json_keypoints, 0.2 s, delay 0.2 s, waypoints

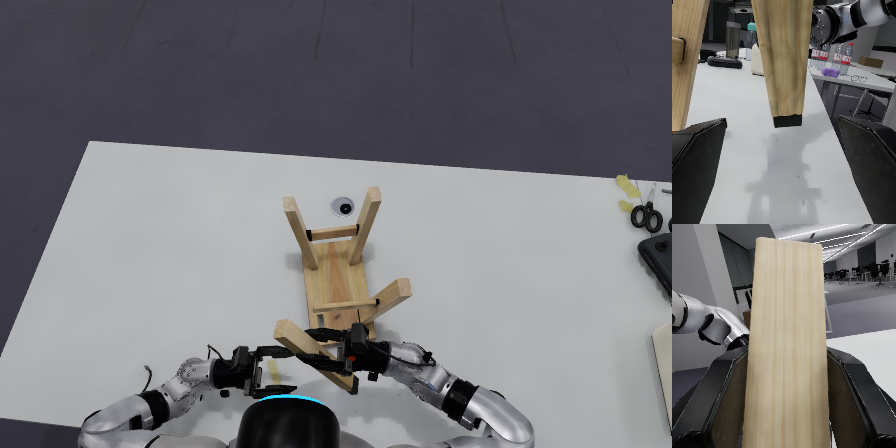R 197 15 233, 5 98 22, 98 0 -19, 34. L 178 40 135, 7 -99 13, -98 -5 17, 59. Camera -30 -50 1043, 49 3 -87, 6 -100 0
{"right": {"points": [191.8, -102.5, 207.0, 170.8, 14.6, 238.2, 223.7, 14.4, 227.8]}, "left": {"points": [169.8, 158.8, 119.3, 139.7, 38.3, 142.0, 217.2, 42.1, 128.2]}}

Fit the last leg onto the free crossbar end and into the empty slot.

{"right": {"points": [194.9, -96.1, 206.7, 188.3, 20.0, 238.1, 208.0, 20.4, 234.4]}, "left": {"points": [171.4, 149.2, 122.5, 141.0, 28.7, 144.8, 218.2, 32.3, 131.5]}}
